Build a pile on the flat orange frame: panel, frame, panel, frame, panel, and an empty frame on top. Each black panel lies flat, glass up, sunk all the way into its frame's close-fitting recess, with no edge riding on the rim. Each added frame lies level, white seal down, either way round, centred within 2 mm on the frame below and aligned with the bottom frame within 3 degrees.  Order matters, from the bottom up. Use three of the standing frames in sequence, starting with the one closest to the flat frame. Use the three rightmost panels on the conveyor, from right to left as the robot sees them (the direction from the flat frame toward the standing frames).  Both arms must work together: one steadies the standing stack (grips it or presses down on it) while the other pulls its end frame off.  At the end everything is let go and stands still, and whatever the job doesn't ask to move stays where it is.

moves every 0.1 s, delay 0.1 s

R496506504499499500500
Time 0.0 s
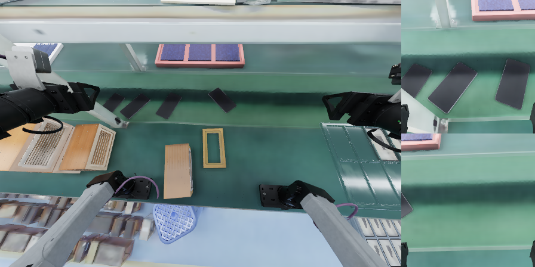C569 R593565301502555583600504495090 L407561311503554584600503495090

R492512508498498500500
R481529518496495500500
R473541528495494500500
R467551537494493499500
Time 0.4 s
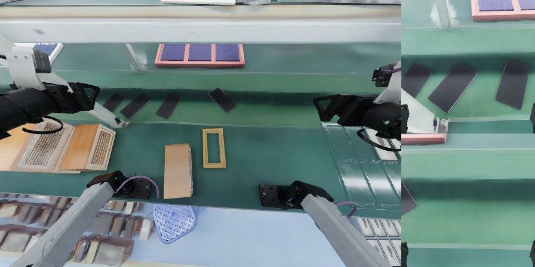C569 R588570303498559581600504500090 L407561311503554584600503495090

R467552543495493499500
R467548546497494498500
R466545549499494499500
R462540552500493498500
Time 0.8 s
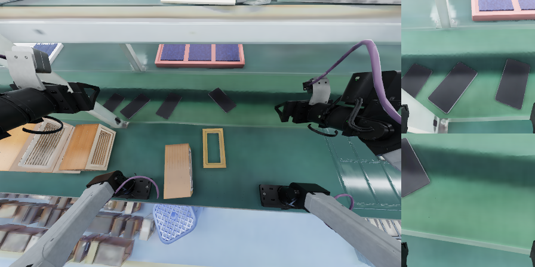C569 R575592314488571569599505513090 L407561311503554584600503495090

R459540554499492498500
R455537556498490498500
R453528560500489498500
R450519565500488498500
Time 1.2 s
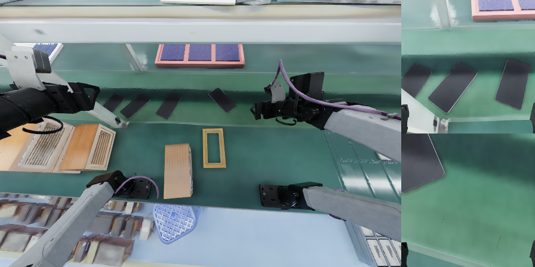C569 R561612327482580558597504524090 L407561311503554584600503495090

R447519564499487498500
R444518562496486496500
R443521556493484494500
R443519551490483492500
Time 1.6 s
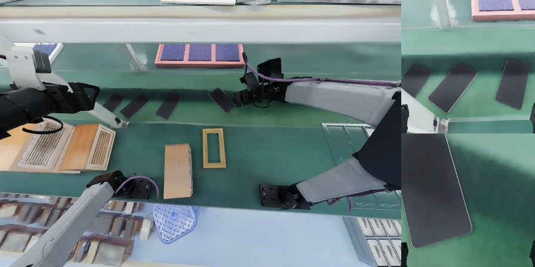C569 R543619349476582552593503537090 L407561311503554584600503495090

R444519547488482491500
R454525533487484491500
R464532518486486491500
R481538496486491493500
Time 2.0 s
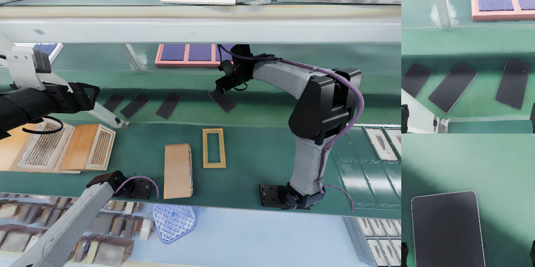C569 R524622370473585546586499552090 L407561311503554584600503495090

R491538487488494495500
R498530482491497496500
R498521489494498498500
R497517491496498499500
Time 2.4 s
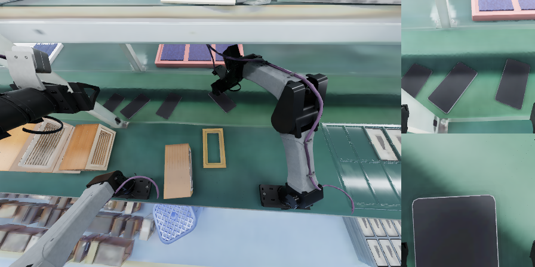C569 R521630369475589538583499556090 L407561311503554584600503495090

R497516492496498499500
R498516492496498499500
R497515493497498499500
R497514493497498499500
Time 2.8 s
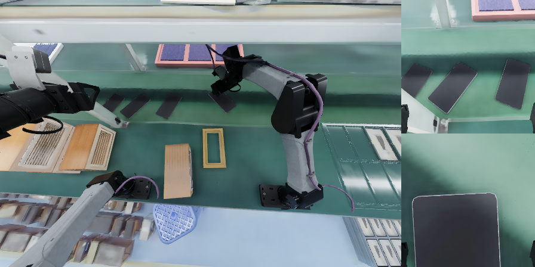C569 R521630369476590537583500556090 L407561311503554584600503495090

R497514493497498499500
R497511495497498499500
R498509497
R499505498
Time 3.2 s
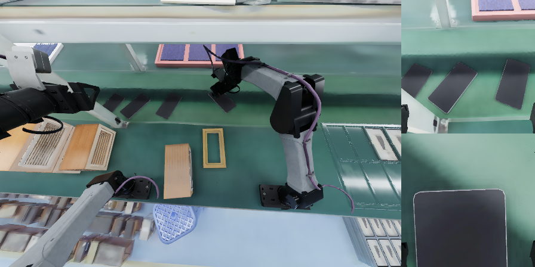C569 R520633368476591535582500557090 L407561311503554584600503495090

hold
R499493502
R499492502
R499493502
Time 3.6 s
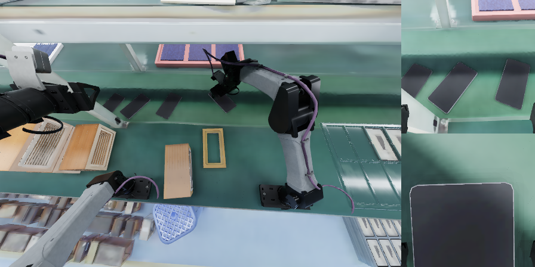C569 R520635367476591533582500557090 L407561311503554584600503495090

R500496501
R500496501
R500496502
R500496502
R500496501
R501498500
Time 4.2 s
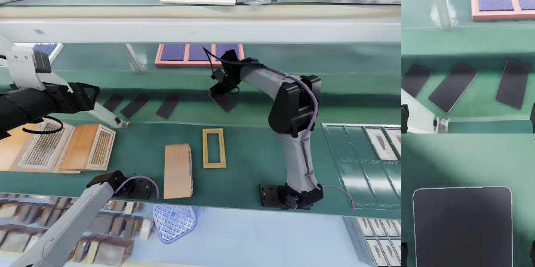C569 R520634367476591533582501557090 L407561311503554584600503495090

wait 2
R499501500
R497504499501499500500
R495505499
R494507499500498500500
R494507499
R495508500
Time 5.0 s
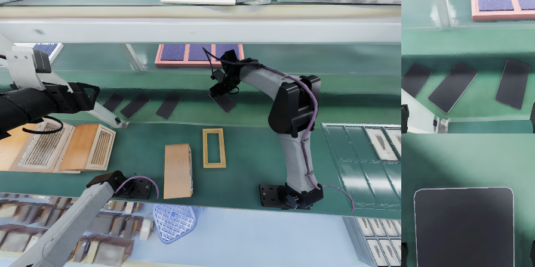C569 R520634367476591533582500558090 L407561311503554584600503495090

R497509500
R497510501
R497510501
R497511500
R497511500
R497512500
R498514500
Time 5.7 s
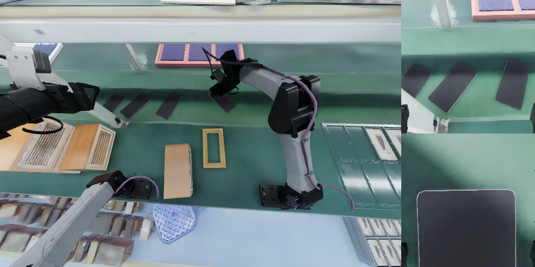C569 R519634367475591534581500558090 L407561311503554584600503495090

R498515499
R498516499
R498518498
R499519497
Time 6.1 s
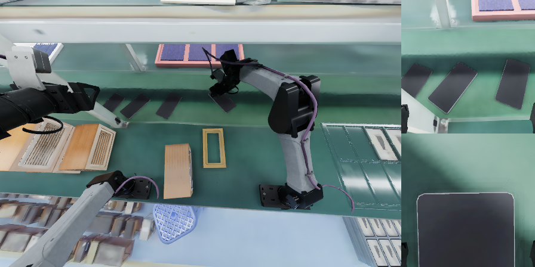C569 R519634368475590535581500558090 L407561311503554584600503495090

R499519497
R499518497
R499517497
R499517497
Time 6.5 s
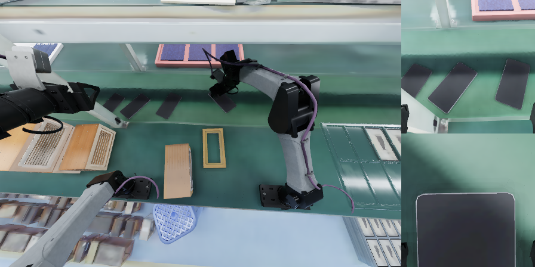C569 R519634368475590535581500558090 L407561311503554584600503495090

R499517497
R499516497
R499512497
R499506498
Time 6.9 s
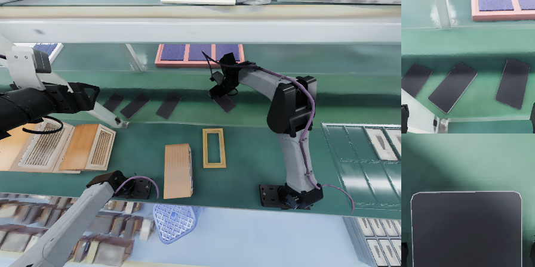C569 R519638367475591533581500559090 L407561311503554584600503495090

hold
hold
hold
hold
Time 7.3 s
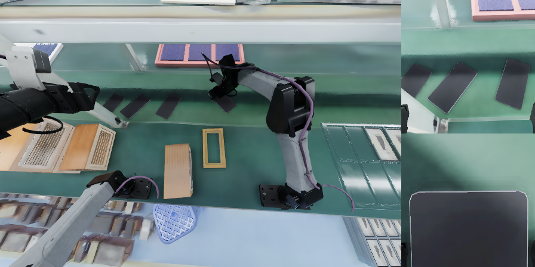C569 R519639367475591533581501559090 L407561311503554584600503495090

R500500499500500500460
R500500499500500500460
R500500499500500500460
R500500499500500500460
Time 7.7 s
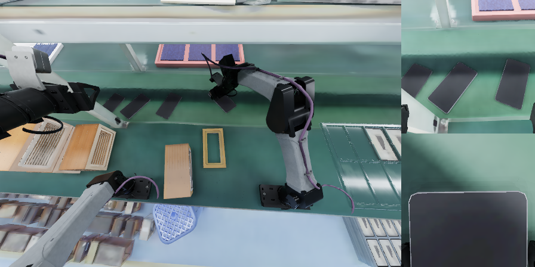C569 R519639367475591534581500559084 L407561311503554584600503495090

R500500499500500500460
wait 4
R500492499
R500485499
R499471485498503500490
R497458472497506500490
R494457448494512499490
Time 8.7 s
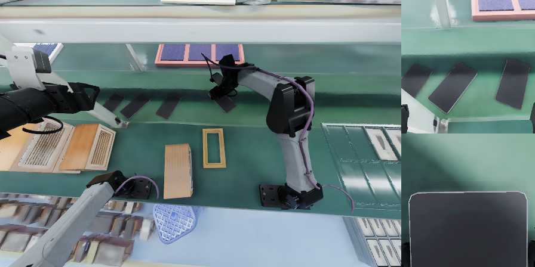C569 R519639365475591532581501559084 L407561311503554584600503495090

R490457435494517500490
R489459432496521500490
R490463435498524501490
R492466440501526500490
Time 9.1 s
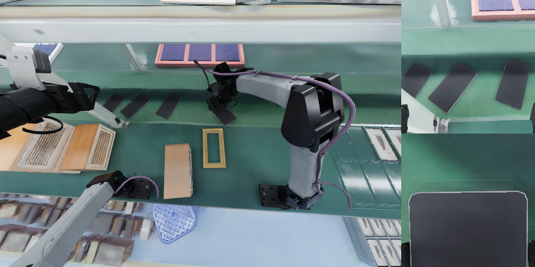C569 R514634340481596522586506550084 L407561311503554584600503495090

R494469441503528500490
R493469442505528500490
R492469442506528500490
R492470442507529500490
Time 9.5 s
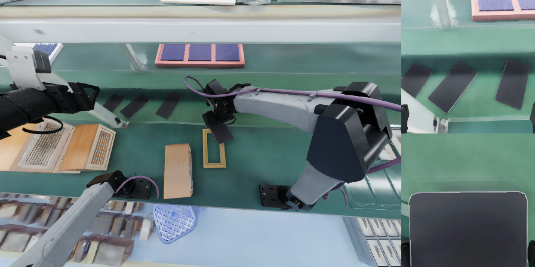C569 R511630315489597520594504533084 L407561311503554584600503495090

R494472442507529500490
R500482451507527500490
R505492461506525500490
R510500484506520500490
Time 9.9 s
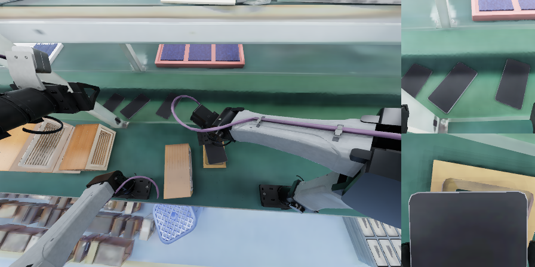C569 R506628292495597523599502516084 L407561311503554584600503495090

R510502502506515500490
R507497514508511502490
R503494517508508502490
R505494516506506501490
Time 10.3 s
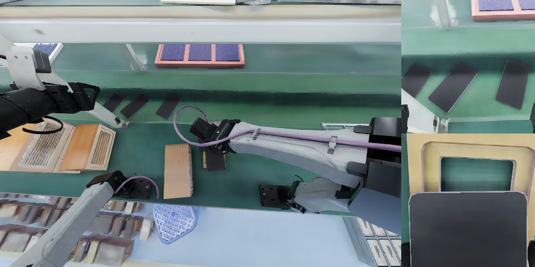C569 R508631287498597524600500506084 L407561311503554584600503495090

R505493516506505501490
R506494514505504500490
R507494512505504500490
R506493511504503499490
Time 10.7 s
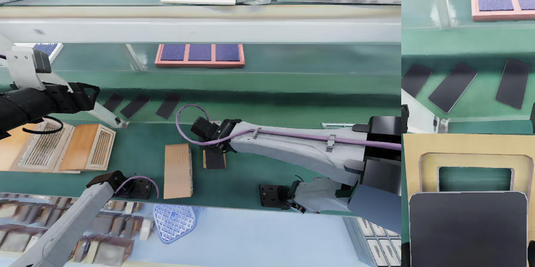C569 R508632289497597526600502504084 L407561311503554584600503495090

R505493511504503499490
R505492511504503499490
R504492510504503499490
R504492510504503499490
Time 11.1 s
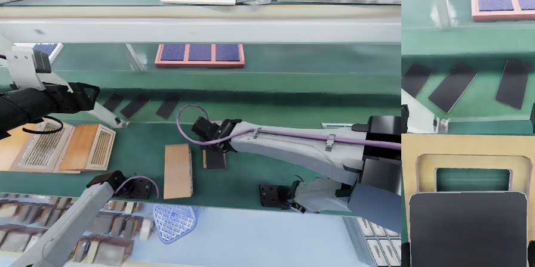C569 R509632289497597526600502503084 L407561311503554584600503495090

R503492509504503499490
R502492507503502500490
R500493505
R499493503
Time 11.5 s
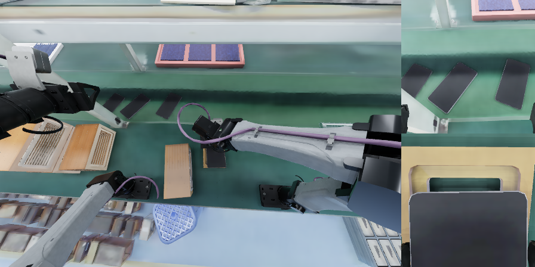C569 R510632291499596528600500502084 L407561311503554584600503495090

R498494502
R498495501
R499496500
R499497500
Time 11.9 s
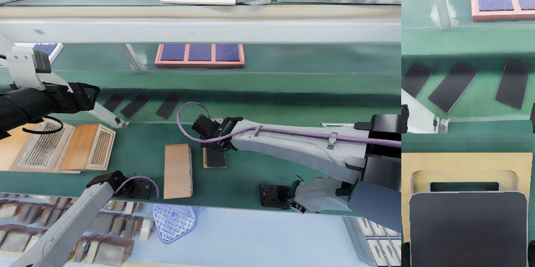C569 R510631292499596529600500501084 L407561311503554584600503495090

R499498500
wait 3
R499502501
R498503504500501500490
R497505506
R497506507
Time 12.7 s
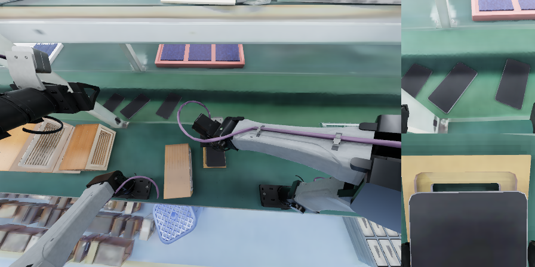C569 R509630292498595530600502501084 L407561311503554584600503495090

R499510506
R500513504
R499515503
R499515503
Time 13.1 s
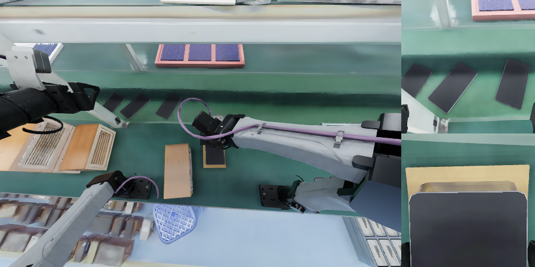C569 R509629294498595530600503499084 L407561311503554584600503495090

R498515503
R498514503
R498515502
R498515501
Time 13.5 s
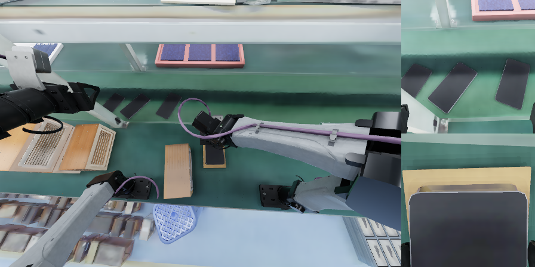C569 R509630295498595530600502499084 L407561311503554584600503495090

R499515501
R499515501
R500515501
R501516500
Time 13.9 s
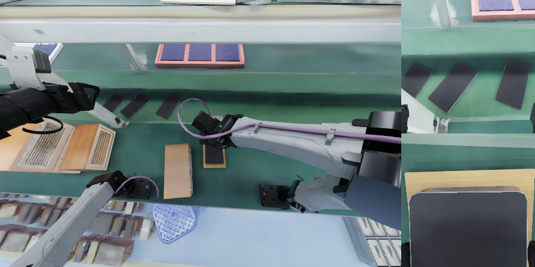C569 R509631295497595531600503499084 L407561311503554584600503495090

R501515501
R501515501
R501515501498499498490
R501514501498499498490
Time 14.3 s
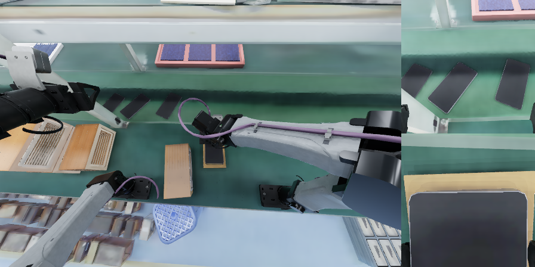C569 R509631296498595531600503498084 L407561311503554584600503495090

R500514500498498498490
R500513500499498498490
R499513499499498498490
R499513499499498498490
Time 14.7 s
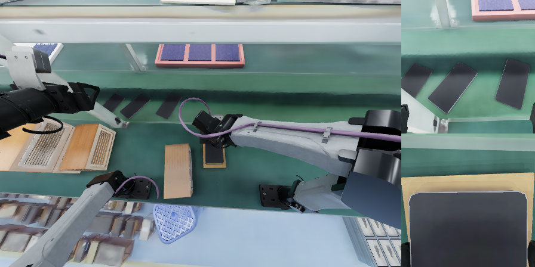C569 R509632296498595531600503498084 L407561311503554584600503495090

R500511499499498498490
R500507499
R500503499
R500502499
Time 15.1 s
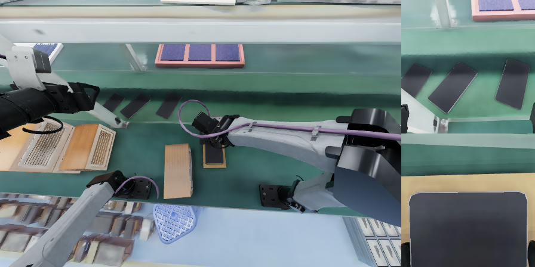C569 R509634296499595530600502499084 L407561311503554584600503495090

R500502500
R500502500
R500500499
R500498499
R501497497
R501496496
R501495496
R501495495
R501496495
R501496496
R502496497
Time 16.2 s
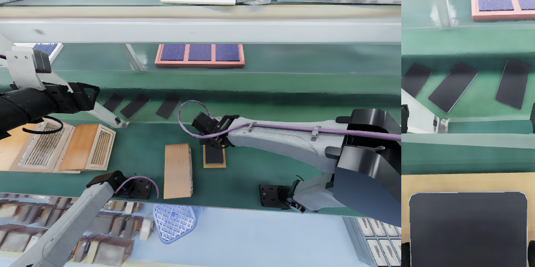C569 R509634296499595530600501500084 L407561311503554584600503495090

R503497498
R502499498
R502499498
R503500498
R503501498
R503502498
R503502499
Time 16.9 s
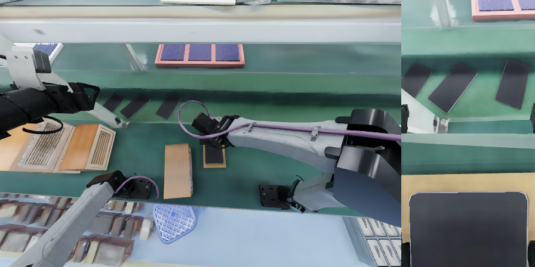C569 R509634296498595530600502500084 L407561311503554584600503495090

R503502499
R503502500
R503502500
R503502501
R502502500
R502502500
R502502500
R502502500
R501502499
R501502499
R502502499
R501502499
R501502499
R501502499
R501502499
R501501499
R501501499
R501501499
hold
R501501499
R501501500
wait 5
R501499499
R501497498
R501494498
R501491498
R501489499
R500486499
R499485497
R498483495
R494480493500501501490
R493478489
